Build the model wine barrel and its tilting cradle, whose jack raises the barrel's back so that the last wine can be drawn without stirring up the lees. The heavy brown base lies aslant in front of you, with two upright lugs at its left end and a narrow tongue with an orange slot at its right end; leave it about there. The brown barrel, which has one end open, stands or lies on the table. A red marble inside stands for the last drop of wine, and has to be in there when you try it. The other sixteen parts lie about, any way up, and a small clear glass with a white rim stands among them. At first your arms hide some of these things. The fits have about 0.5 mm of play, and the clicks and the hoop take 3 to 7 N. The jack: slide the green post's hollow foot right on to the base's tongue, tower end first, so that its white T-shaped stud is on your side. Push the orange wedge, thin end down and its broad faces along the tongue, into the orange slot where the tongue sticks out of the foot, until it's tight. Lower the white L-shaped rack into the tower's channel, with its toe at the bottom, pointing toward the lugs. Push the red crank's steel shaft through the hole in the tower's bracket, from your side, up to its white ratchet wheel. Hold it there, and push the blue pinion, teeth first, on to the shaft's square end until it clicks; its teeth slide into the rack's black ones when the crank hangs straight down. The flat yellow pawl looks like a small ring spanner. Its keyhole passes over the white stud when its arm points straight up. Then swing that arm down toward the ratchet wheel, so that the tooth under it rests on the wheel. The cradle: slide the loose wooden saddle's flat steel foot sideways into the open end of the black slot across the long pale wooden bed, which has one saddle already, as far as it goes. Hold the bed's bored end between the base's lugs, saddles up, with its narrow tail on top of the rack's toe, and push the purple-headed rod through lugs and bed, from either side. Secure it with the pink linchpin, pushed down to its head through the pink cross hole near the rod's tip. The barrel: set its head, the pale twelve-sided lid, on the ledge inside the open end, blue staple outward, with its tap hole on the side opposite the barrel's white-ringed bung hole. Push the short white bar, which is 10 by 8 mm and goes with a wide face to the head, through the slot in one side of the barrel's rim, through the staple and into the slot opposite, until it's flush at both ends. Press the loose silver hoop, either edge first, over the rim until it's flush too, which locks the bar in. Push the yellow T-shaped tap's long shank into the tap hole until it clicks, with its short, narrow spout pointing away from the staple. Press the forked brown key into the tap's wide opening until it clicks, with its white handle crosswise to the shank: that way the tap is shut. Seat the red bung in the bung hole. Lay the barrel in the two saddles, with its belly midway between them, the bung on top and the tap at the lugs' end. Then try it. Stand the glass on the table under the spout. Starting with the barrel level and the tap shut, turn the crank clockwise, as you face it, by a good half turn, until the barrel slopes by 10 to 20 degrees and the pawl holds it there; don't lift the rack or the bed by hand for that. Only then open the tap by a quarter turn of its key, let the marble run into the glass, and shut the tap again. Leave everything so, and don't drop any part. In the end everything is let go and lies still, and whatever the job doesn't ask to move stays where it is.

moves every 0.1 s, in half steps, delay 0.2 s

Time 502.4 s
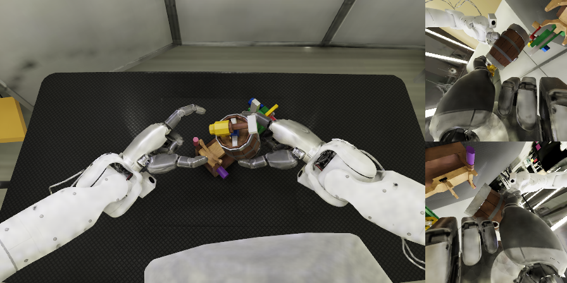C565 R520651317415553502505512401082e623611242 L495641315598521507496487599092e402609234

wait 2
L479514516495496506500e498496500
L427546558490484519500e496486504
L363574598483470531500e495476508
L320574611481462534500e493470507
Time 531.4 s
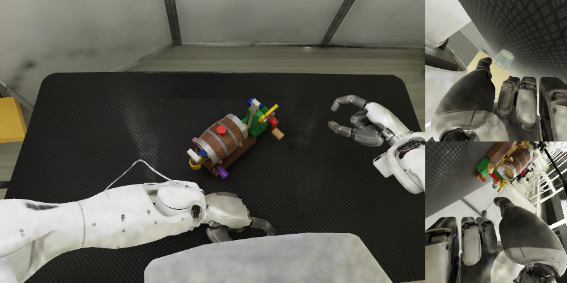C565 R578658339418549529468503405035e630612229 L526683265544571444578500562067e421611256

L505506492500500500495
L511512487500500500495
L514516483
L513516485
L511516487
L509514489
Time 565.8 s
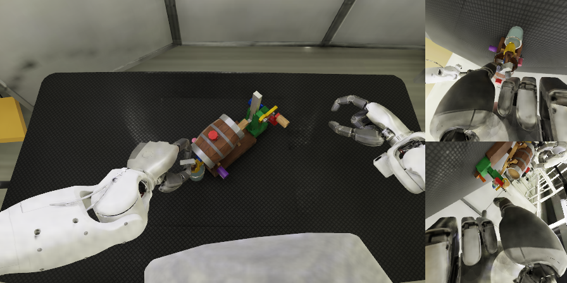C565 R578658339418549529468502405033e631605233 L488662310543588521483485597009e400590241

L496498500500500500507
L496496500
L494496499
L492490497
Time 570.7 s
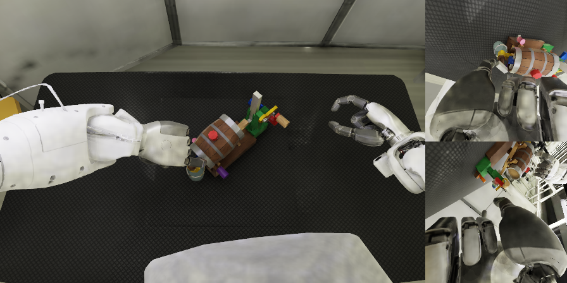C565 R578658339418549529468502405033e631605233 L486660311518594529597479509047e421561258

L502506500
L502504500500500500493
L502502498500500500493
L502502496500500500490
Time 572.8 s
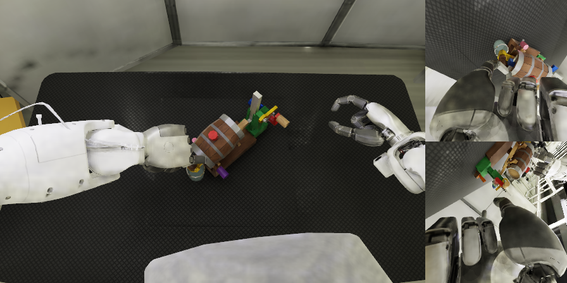C565 R578658339418549529468502405033e631605233 L487661310514595528590476536031e418561255

L500500500496472496490
L500500500494472495490
L500500500494472495490
L500500500494472495490
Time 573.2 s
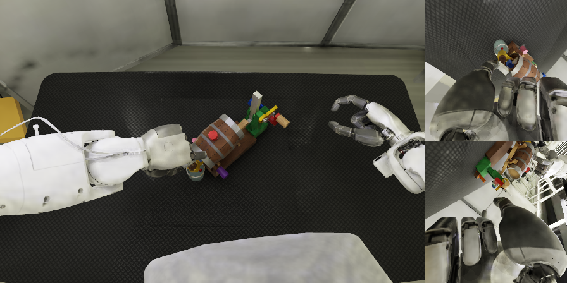C565 R578658339418549529468502405033e631605233 L487661310511596527580476555031e416561254

L500500500496484498490
hold
hold
hold
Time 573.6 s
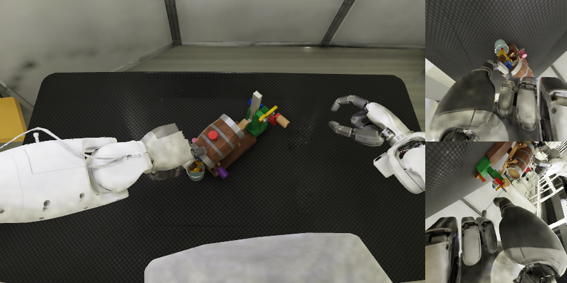C565 R578658339418549529468502405033e631605233 L486661310509596525570476567031e415562253

L500500500504514502490
L500500500506528505490
L500500500506532505490
L500500500506532505490
L502500500507532507490
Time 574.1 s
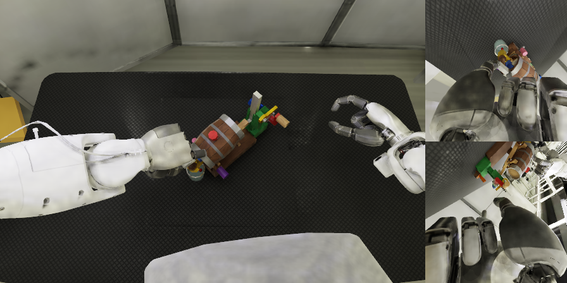C565 R578658339418549529468502405033e631605233 L486661311510596527579476557031e416561254

L502500500507534507490
L502500500506534505490
L500500500506532505490
L502500500505532507490
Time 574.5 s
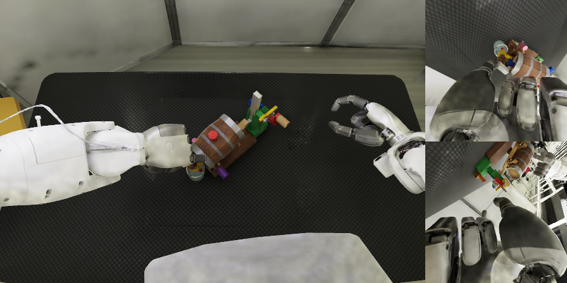C565 R578658339418549529468502405033e631605233 L487661311513595529591477534031e419561255

L502500500505534507490
L502500500504520502490
hold
hold
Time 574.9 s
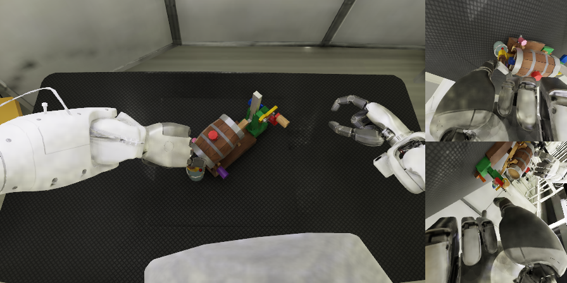C565 R578658339418549529468502405033e631605233 L487661311516594529597480512031e421561258

hold
L502498500500500500514
L502498500500500500507
L500498502500500500515
L500498504500500500508
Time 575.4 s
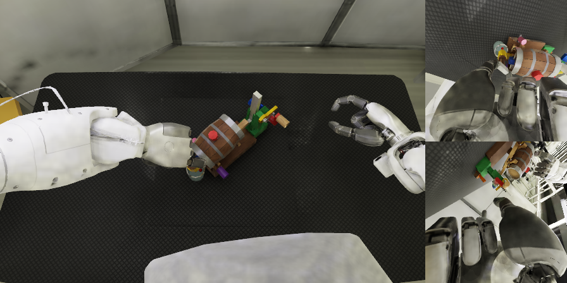C565 R578658339418549529468502405033e631605233 L487661311516594529597480511033e422561258

L500496502500500500505
L498496500
L496488498
L494482495
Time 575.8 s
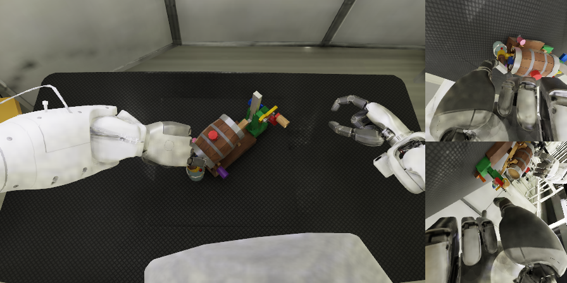C565 R578658339418549529468502405033e631605233 L487660311516594529597480511041e422561258

L493470493500500500507
L491460491500500500507
L494474495
L498494500
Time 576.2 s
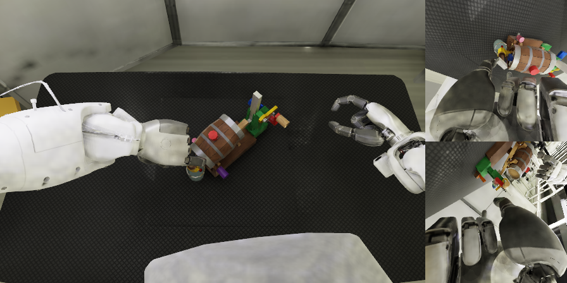C565 R578658339418549529468502405033e631605233 L486655310517594529597480511045e420558255

hold
hold
L506500497498498498500e498504500
L527498490495496492500e490518501
L554494481489494483500e480536500
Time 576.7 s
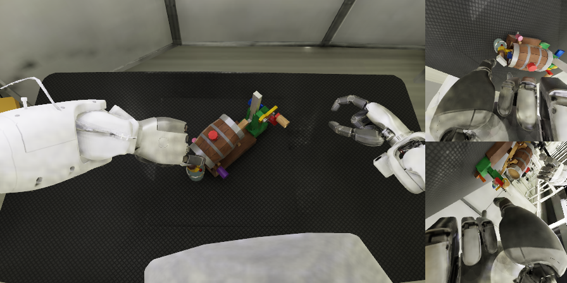C565 R578658339418549529468502405033e631605233 L485653310517594529597479511047e419557254

L569488474486490477500e472552498
L573478474483486470500e466560493
L564466478483484468500e463564487
L552458480483484470500e462564479
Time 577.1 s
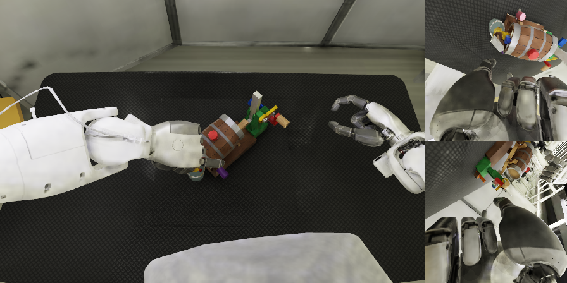C565 R578658339418549529468502405033e631605233 L498651305529593523592467519047e414565253

L535452487482482474500e464560473
L517454493484482479500e466552471
L504460498485484483500e472540471
L498470500489488487500e480528476
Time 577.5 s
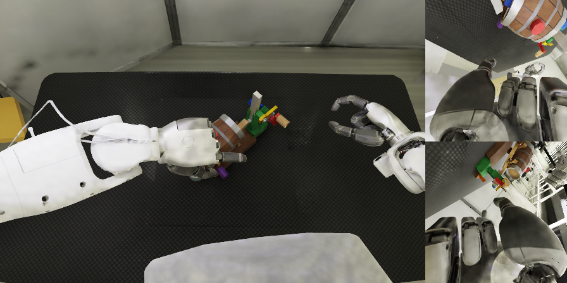C565 R578658339418549529468502405033e631605233 L508641302545588516580452535047e407578249

L498482500495494492500e489516485
L498494500e495506493
hold
hold
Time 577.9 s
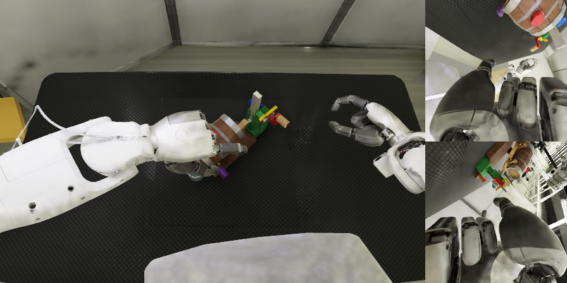C565 R578658339418549529468502405033e631605233 L508635302551585514573448544047e403583245

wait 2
L502500498e500502500
L508502499498498500500e500508502
L516502497494494497500e502518502
L524502496493492493500e502528502
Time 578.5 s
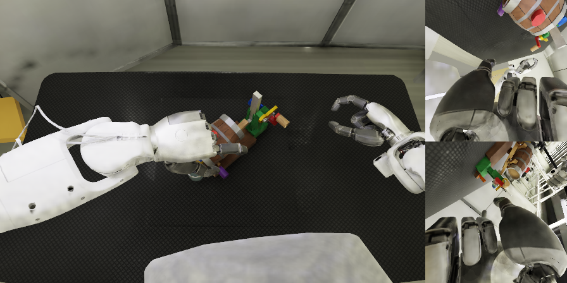C565 R578658339418549529468502405033e631605233 L508635302552585514573448544047e403584245

L528502496491488493500e504536502
L528504496489486493500e504542500
L528504496489484491500e504550496
L526504500487480489500e505556492
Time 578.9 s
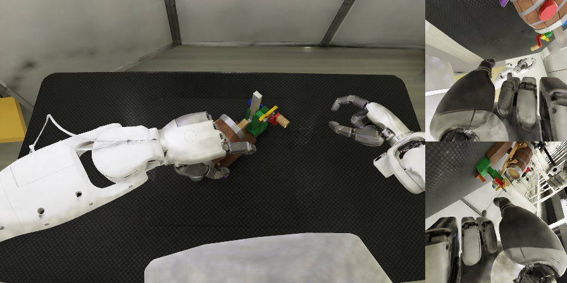C565 R578658339418549529468502405033e631605233 L513636301554583513567448552047e404591245

L520504504485478491500e505560486
L512504505483476490500e504562480
L501506510483472490500e504564472
L489512513481468492500e503564466
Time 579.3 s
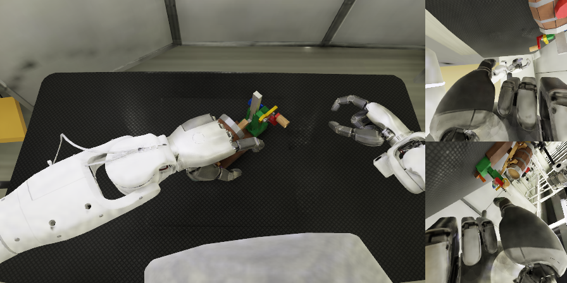C565 R578658339418549529468502405033e631605233 L518636302558580513554450567047e404602243

L475516516480468494500e503560460
L462520517480466496500e504556454
L452526516482464500500e503552448
L442532515482464502500e503548446
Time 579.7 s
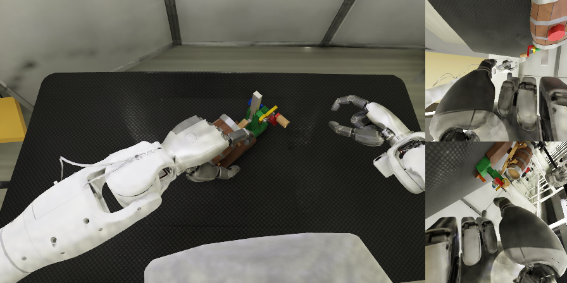C565 R578658339418549529468502405033e631605233 L514638305559579516534458584047e405615235

L433534512482466502500e503540444
L427536508482468504500e501534444
L427538504483468507500e503528446
L430536498485472507500e502522450
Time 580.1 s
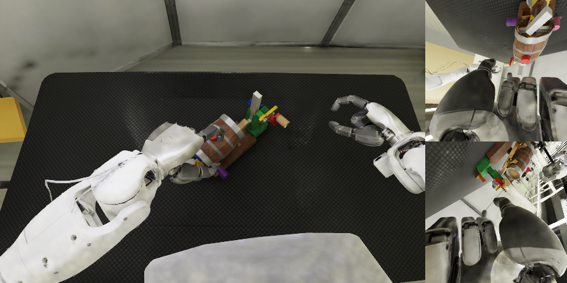C565 R578658339418549529468502405033e631605233 L501645309552583520511470595047e406624224

L436532494487476507500e500516456
L446526495489480507500e501510466
L460520497492486505500e500506476
L476512496496492502500e501504484
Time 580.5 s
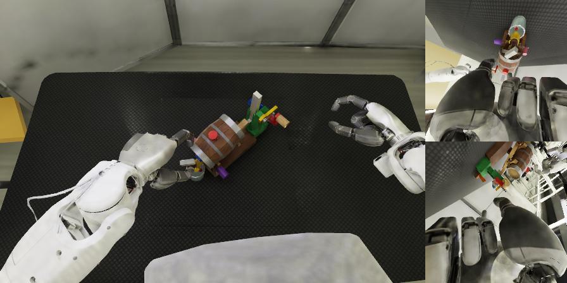C565 R578658339418549529468502405033e631605233 L486652308544587520493481598047e406629214

L492504497e501502492
hold
hold
hold
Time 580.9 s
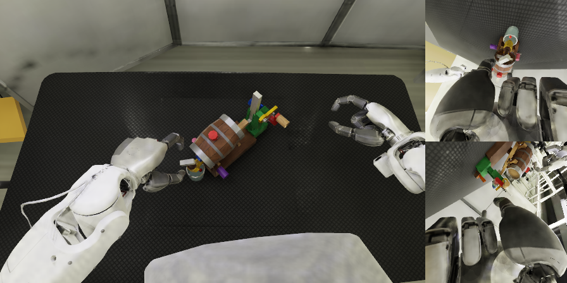C565 R578658339418549529468502405033e631605233 L482654308542589520489483598047e406629211

hold
L502506502500500500478
L506512505500500500478
L506508503500500500491
L506508503
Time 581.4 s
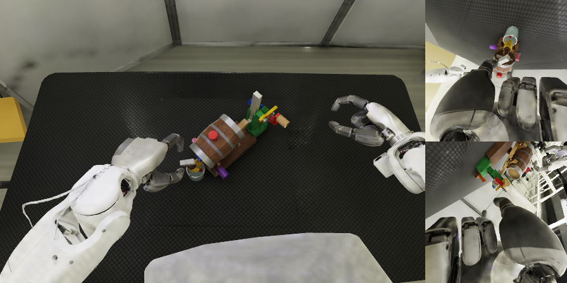C565 R578658339418549529468502405033e631605233 L482655308542589520488483598037e406630211

L506510505e516518495
L506508503e519520494
L506510501
L504510502
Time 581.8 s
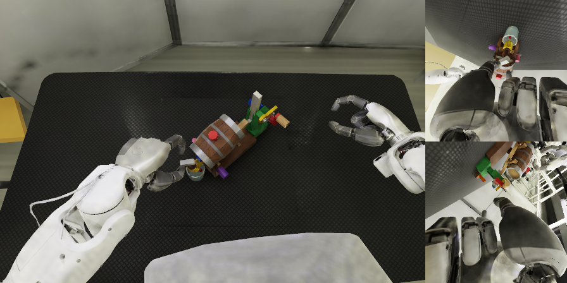C565 R578658339418549529468502405033e631605233 L484657309542589520488483598026e408632211

L506508503
L504506502
L504506502
L504506502e515516493
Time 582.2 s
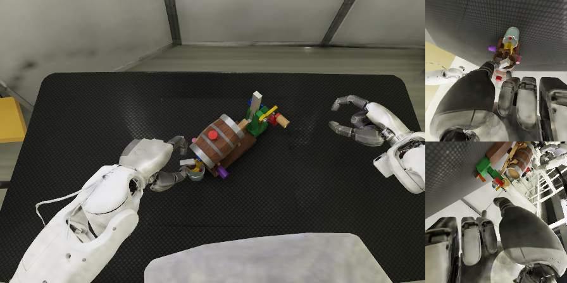C565 R578658339418549529468502405033e631605233 L485659309542589520488483598026e410634211

L504506500e517518491
L504508500
L504506500
L504504500
